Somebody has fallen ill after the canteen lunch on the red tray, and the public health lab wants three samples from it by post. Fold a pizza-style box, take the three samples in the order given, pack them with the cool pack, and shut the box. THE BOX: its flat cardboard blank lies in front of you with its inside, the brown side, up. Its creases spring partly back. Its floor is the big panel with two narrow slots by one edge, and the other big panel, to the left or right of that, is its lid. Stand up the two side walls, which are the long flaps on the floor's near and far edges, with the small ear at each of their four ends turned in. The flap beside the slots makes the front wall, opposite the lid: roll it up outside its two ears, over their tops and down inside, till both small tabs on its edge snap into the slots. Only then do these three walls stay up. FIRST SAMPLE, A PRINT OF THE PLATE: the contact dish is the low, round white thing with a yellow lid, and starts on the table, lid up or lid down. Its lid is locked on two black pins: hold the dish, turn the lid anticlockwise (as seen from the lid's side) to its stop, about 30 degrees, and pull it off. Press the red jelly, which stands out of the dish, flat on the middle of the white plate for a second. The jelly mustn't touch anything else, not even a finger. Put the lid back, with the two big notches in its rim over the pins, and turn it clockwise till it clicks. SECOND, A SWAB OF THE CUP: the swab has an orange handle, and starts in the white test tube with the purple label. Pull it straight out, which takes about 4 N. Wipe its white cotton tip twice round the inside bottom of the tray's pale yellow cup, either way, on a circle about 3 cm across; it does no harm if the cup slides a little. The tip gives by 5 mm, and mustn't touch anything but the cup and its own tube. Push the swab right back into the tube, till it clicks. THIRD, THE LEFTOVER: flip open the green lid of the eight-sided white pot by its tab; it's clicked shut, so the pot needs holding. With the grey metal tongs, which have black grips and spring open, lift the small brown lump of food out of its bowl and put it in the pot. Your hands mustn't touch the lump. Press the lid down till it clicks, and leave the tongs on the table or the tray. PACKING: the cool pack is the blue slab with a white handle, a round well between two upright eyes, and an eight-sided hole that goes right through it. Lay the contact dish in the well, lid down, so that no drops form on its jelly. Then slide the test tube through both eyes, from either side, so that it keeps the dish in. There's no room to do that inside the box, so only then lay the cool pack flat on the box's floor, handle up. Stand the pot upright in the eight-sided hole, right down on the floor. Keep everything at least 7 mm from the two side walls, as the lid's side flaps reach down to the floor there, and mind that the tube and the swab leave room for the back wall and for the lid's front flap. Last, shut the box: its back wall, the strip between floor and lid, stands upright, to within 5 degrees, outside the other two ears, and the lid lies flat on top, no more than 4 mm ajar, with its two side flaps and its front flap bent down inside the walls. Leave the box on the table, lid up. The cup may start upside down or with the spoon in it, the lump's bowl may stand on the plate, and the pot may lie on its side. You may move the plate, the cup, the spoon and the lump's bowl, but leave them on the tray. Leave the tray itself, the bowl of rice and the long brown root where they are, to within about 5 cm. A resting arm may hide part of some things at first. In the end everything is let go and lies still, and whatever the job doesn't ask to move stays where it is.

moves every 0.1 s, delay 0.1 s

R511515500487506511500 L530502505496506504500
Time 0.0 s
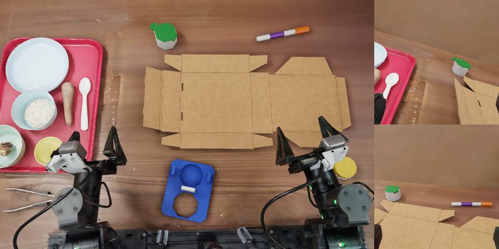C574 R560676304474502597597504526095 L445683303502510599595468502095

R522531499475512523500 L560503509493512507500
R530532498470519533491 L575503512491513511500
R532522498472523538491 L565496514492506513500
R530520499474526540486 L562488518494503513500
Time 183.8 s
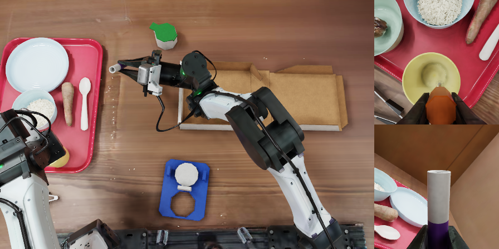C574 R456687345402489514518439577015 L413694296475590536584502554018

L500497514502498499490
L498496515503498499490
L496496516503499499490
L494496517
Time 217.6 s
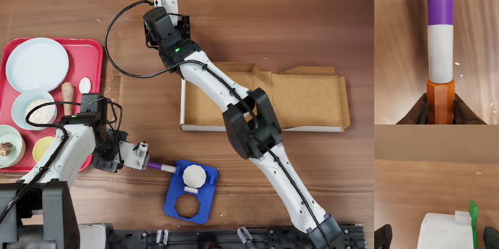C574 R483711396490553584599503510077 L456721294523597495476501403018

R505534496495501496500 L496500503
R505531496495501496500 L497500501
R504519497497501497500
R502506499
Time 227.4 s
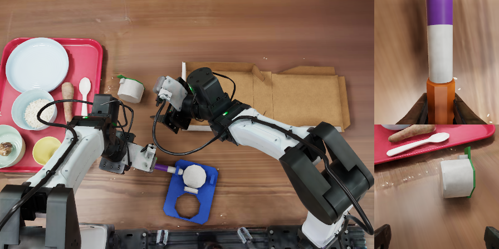C574 R479704326422556529535501594079 L460721293521598494476499403018

R502482498502503503500
R501484499502503503500
R501484499502503502500
R501484499502503502500
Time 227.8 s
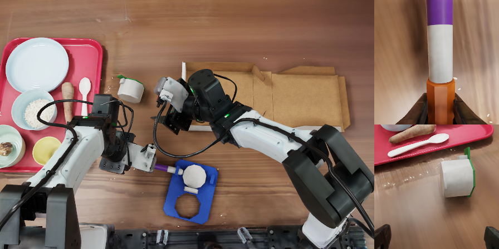C574 R480703326422556529536501593079 L460721293521598494476499403018

R501484499503502502500
R501487500502502502500
R501494500
hold
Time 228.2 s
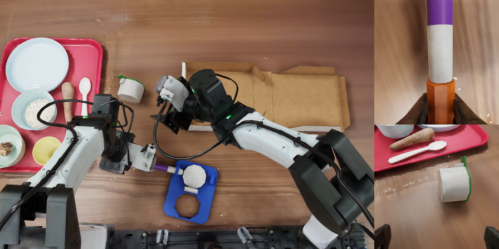C574 R480699326422554532538500593079 L460721293521598494476499403018

hold
hold
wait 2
L509500498
L517500496500501500490
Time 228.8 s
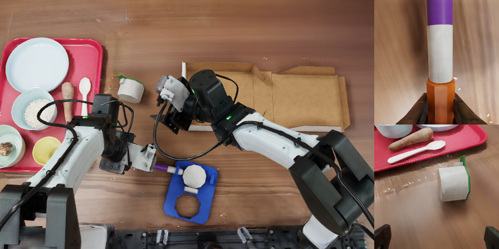C574 R480699326422554532539500592079 L461721293521598494475499403018

L523500493
L524500492
L522501492499497499490
L519501492499496499490
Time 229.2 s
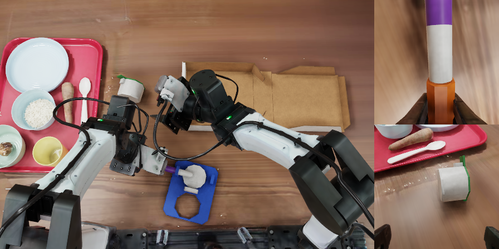C574 R480699326422554532539500592079 L469721291521598495471501404018

L516501493499496500490
L510500495499496500490
L508500496499496500490
L507500496499497500490
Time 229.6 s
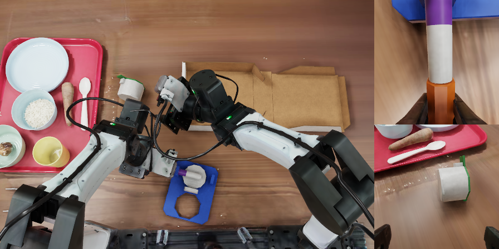C574 R480699326422554532539500592079 L473721290521598495473501404018

L509500495
L509501496
L509501496
L507501496
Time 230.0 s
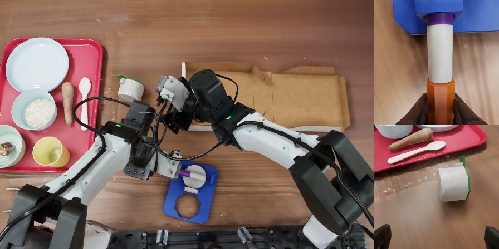C574 R480699326422554532539500592079 L476721289521598495473501404018

L504501496
L501501497
L500501498
L500501498
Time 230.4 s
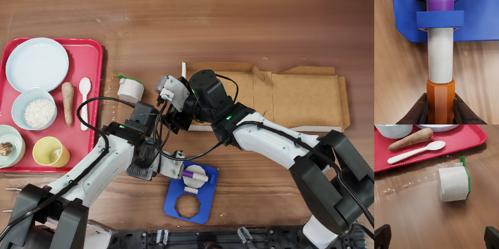C574 R480699326422554532539500592079 L477721289521598495474501403018

hold
hold
hold
hold
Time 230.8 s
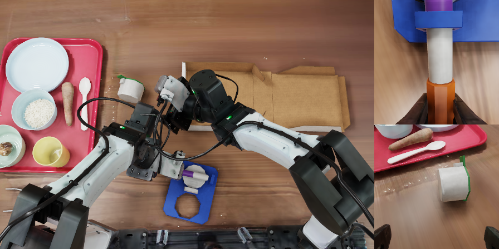C574 R480699326422554533539500592079 L477721289521598495475500403018

R503498506 L501500500500502500490
R506497512 L502500500500503500490
R508495518 L502500500500503500490
R508492523
R505491521
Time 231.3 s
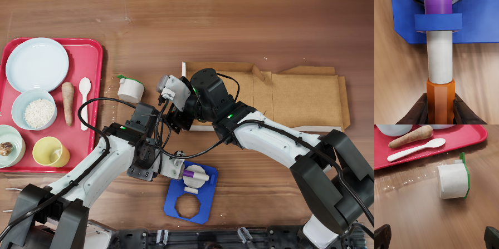C574 R481699327422554532538500592079 L477721289521598495475500403018

R501496514
R500501508 L504500499
R500502507 L506500499
R500502508 L508500499
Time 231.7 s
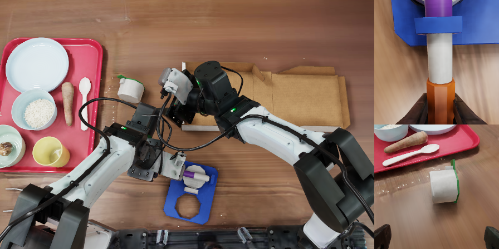C574 R482697329422553533538499592079 L478721288521598495473500404018

R500502508 L508500499
R501504507 L508500500
R501507504 L508500500
R501506501 L509500501
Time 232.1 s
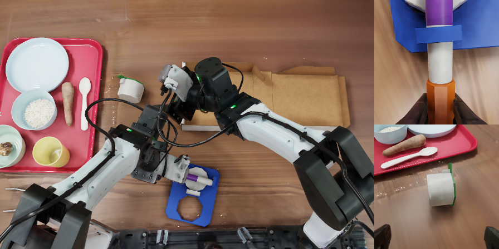C574 R482696331421553532538500593079 L480721287521598494470500405018

R500503501 L509500502
L508500502
L509500502
L510500502
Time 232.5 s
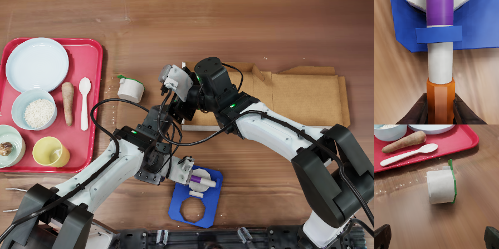C574 R482698331422553532538500593079 L482721286521598494470501404018

L510500501
L508500502
L506500503
L505500503
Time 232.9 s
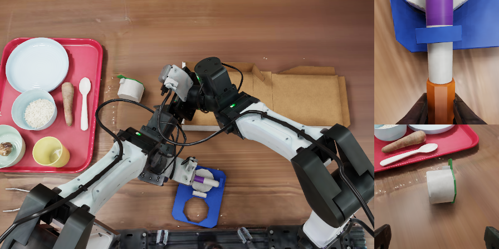C574 R482698331422553532538500593079 L484721286520598495471501404018

L504500503
L504500503
L504500503
L503500502
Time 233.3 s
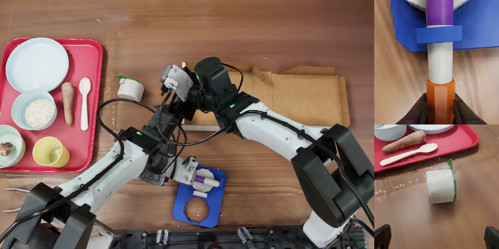C574 R482698331422553532538500593079 L485721286520598495471501404018

L502500502
hold
hold
hold
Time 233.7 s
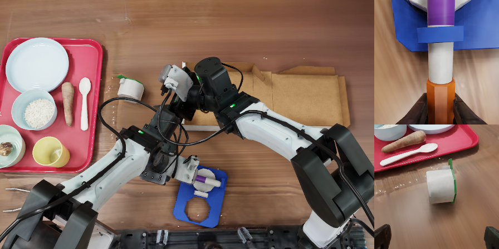C574 R482698331422553532538500593079 L485721286521598494472500404018

hold
L499499501
L499498501
L497498501500499500490
L495498501500498500490
L495498501
L496498501
L496498501
L496498501
L496498501
L496498501
L498498501
L498498501
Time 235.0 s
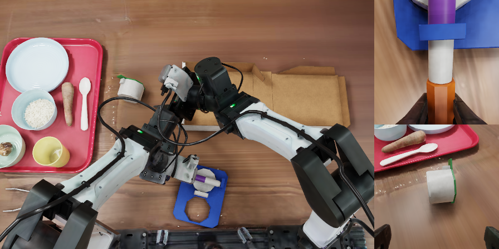C574 R482698331422553532538500593079 L485721287521598494473500404018

L499498501
L499498500
hold
hold
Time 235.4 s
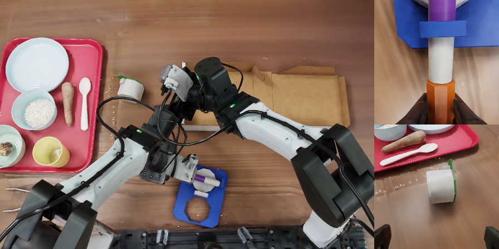C574 R482698331422553532538500593079 L485721287521598494474500404018

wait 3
L502500499
L504500499
L505500498
L507500498
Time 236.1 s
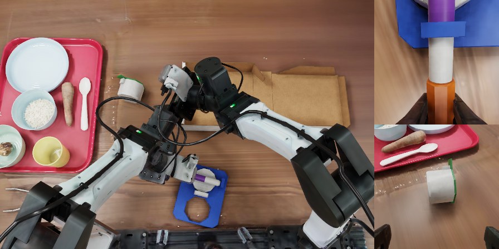C574 R482698331422553532538500593079 L485721287521598494474500403018

L508500498
L508501498
L510500498
L511500499
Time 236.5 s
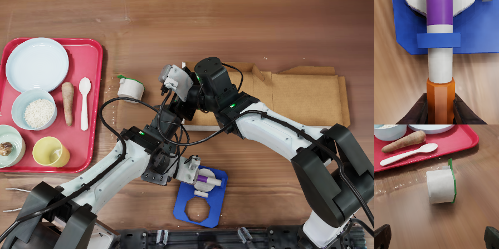C574 R482698331422553532538500593079 L486721285521598494474499403018

L511500499
L512501499
L513501499
L513501499
